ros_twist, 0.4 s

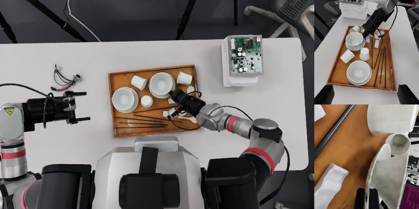R 297 -106 48, 48 64 -60, 37 47 80, 3. L 226 262 300, 10 -81 -57, -98 -17 7, 88. Camera 187 -27 1106, 5 0 -100, -2 -100 0

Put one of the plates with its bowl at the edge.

right_twist: {linear: {x: -0.068, y: -0.032, z: 0.036}, angular: {x: 0.24, y: -0.20, z: -0.26}}
right_gripper: {position: 0.000}
left_twist: {linear: {x: 0.000, y: 0.000, z: 0.000}, angular: {x: 0.00, y: 0.00, z: 0.00}}
left_gripper: {position: 0.088}
